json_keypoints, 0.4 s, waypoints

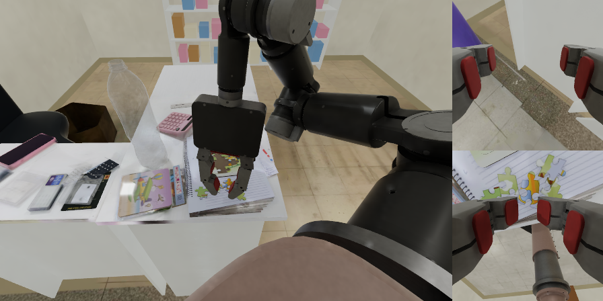R 308 -278 46, -5 10 -99, -85 -53 -2, 24. L 607 413 -226, 74 0 -68, -1 -100 -2, 106. Base. Head -44 45. Camera 59 -54 532, 52 -48 -70, -68 -73 0
{"right": {"points": [313.8, -290.1, 164.9, 327.0, -265.9, 46.1, 289.6, -289.4, 45.3]}, "left": {"points": [518.9, 412.8, -144.7, 606.7, 350.6, -227.0, 608.2, 476.3, -224.4]}, "base": [0.0, 0.0, 0.000], "head": [-0.769, 0.784]}

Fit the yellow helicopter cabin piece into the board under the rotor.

{"right": {"points": [371.7, -338.8, 175.5, 394.7, -310.2, 59.2, 351.2, -315.1, 57.6]}, "left": {"points": [518.9, 412.8, -144.7, 606.7, 350.4, -227.1, 608.2, 476.4, -224.3]}, "base": [-0.1, 0.0, 0.000]}
